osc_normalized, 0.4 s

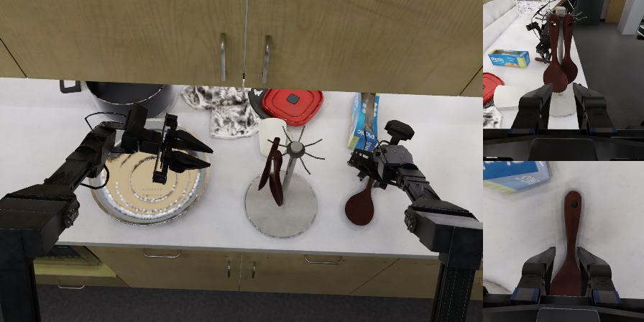R 543 -342 25, 18 -8 -98, -43 -90 0, 31. L 474 80 243, -5 -98 -20, -100 5 1, 29. Camera 59 4 1021, 47 0 -88, 4 -100 2

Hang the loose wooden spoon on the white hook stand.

[0.000, -0.004, -0.003, -0.001, -0.001, -0.002, 0.07, 0.000, 0.000, 0.000, 0.000, 0.000, 0.000, 0.11]
